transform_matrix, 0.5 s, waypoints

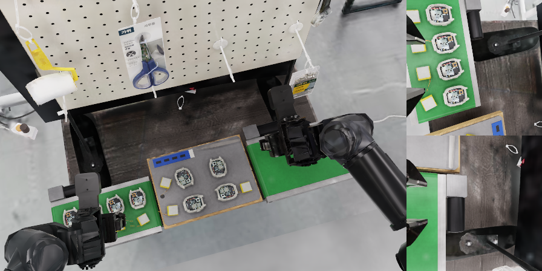R 551 -226 175, 42 3 -91, 5 -100 -1, 40. L 459 219 171, 42 -6 -91, -14 -99 0, 56. Camera 161 56 1198, 40 -10 -91, -25 -97 0
right matrix: 0.906 0.048 0.420 0.551 0.039 -0.999 0.030 -0.226 0.421 -0.011 -0.907 0.175; gripper: 0.040
left matrix: 0.898 -0.140 0.418 0.459 -0.127 -0.990 -0.058 0.219 0.422 -0.001 -0.907 0.171; gripper: 0.056

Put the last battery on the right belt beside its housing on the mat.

right matrix: 0.907 0.029 0.421 0.559 0.026 -1.000 0.012 -0.380 0.421 0.000 -0.907 0.176
left matrix: 0.897 -0.139 0.419 0.459 -0.126 -0.990 -0.058 0.219 0.423 -0.001 -0.906 0.171
